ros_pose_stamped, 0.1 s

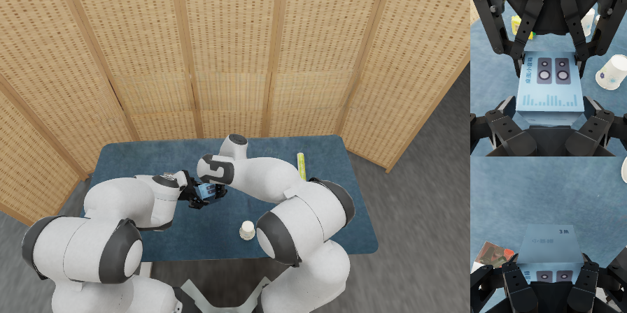R 427 29 167, -11 32 -94, -95 -32 0, 59. L 412 72 160, 23 -68 -70, -94 -33 1, 85. Camera -103 -50 1185, 57 -2 -82, -3 -100 0
right_pose: {position: {x: 0.4269, y: 0.0286, z: 0.1670}, orientation: {x: -0.801, y: 0.573, z: 0.141, w: 0.100}}
right_gripper: {position: 0.0589}
left_pose: {position: {x: 0.4122, y: 0.0716, z: 0.1603}, orientation: {x: 0.754, y: -0.531, z: 0.314, w: 0.228}}
left_gripper: {position: 0.0848}

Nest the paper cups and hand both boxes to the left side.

right_pose: {position: {x: 0.4269, y: 0.0287, z: 0.1671}, orientation: {x: -0.801, y: 0.573, z: 0.141, w: 0.100}}
right_gripper: {position: 0.0192}
left_pose: {position: {x: 0.4122, y: 0.0708, z: 0.1598}, orientation: {x: 0.757, y: -0.532, z: 0.312, w: 0.217}}
left_gripper: {position: 0.0450}
